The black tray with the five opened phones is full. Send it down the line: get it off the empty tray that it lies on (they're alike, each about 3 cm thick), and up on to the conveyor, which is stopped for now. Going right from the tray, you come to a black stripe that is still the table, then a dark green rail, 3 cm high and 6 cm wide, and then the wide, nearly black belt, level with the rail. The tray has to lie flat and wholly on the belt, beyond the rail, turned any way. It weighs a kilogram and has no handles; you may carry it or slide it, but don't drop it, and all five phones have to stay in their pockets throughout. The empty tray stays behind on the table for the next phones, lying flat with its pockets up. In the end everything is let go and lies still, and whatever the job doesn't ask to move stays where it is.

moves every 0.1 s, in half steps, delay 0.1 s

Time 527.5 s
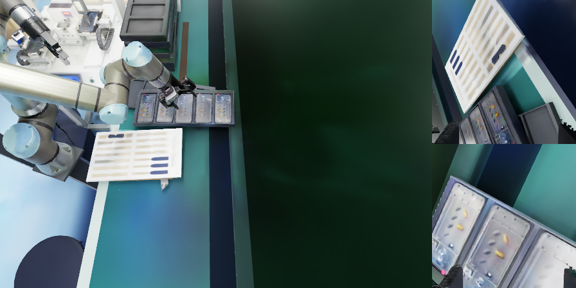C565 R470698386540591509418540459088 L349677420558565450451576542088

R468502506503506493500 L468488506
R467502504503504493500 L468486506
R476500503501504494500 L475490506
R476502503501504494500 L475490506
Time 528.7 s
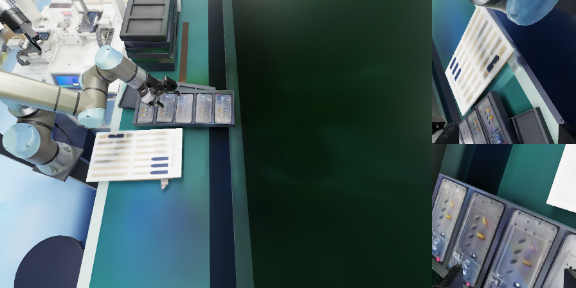C565 R454700389551585509420551469088 L333671424558565450451576542088

R473502503501504494500 L473490506
R467504504503506493500 L468488509
R468504506503506493500 L469488508
R468506506503506493500 L469488508
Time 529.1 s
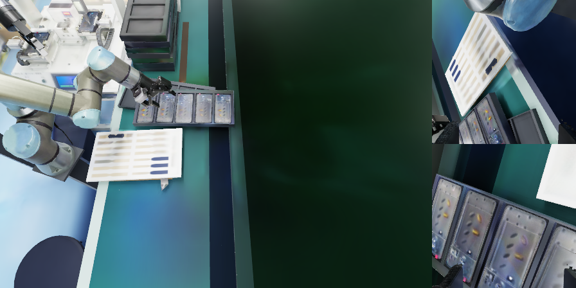C565 R449700390555583508421554472088 L328669425558565450451576542088

R468504506501506494500 L468488506
R469504503503506493500 L468488506
R476502503501504494500 L476490503
R476504503501504494500 L477492505
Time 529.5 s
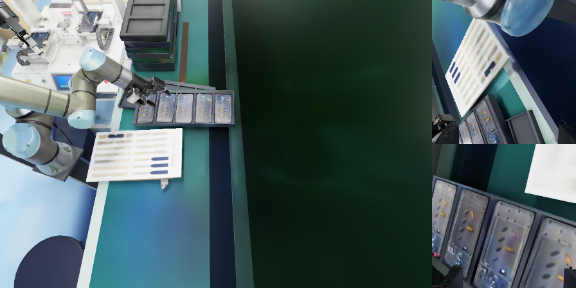C565 R443701391559581508423559476088 L322667426558565450451576542088

R474504504501504494500 L474490504
R467506504503504493500 L467488507
R467506504503504493500 L468488506
R467506504503506493500 L469488508
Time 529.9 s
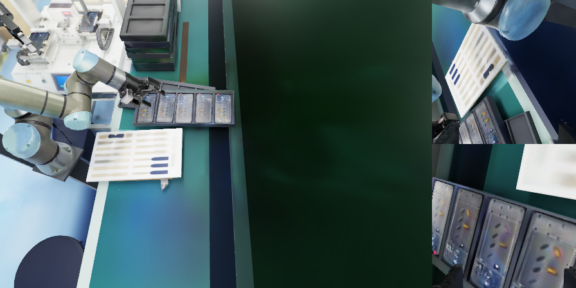C565 R439702391561579507424561478088 L318665427558565450451576542088

R468506506503506493500 L469488508
R468506506503506493500 L468488506
R476504503502504496500 L474492504
R476506503501504494500 L481494503
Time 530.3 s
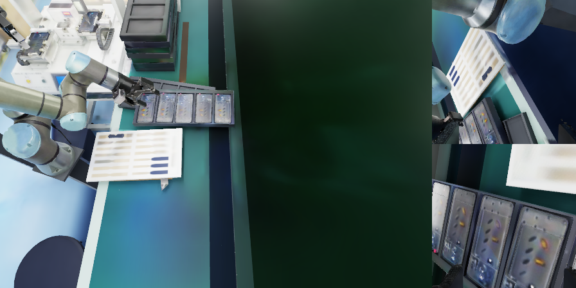C565 R433703392565576506426565482088 L312663428558565450451576542088

R473504503501504494500 L486494504
R467508504503506493500 L485494502
R467508504503506493500 L483494504
R468508506503506493500 L483492504
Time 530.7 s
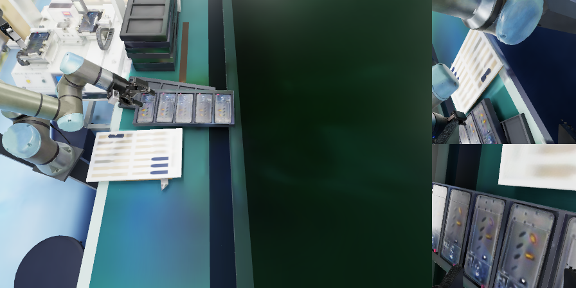C565 R428703393567574505428567485088 L310663429558565450451576542088

R468508506501504494500 L483492504
R467508504501504494500 L485492502
R476506503502504496500 L488494503
R476506503502504496500 L494496502
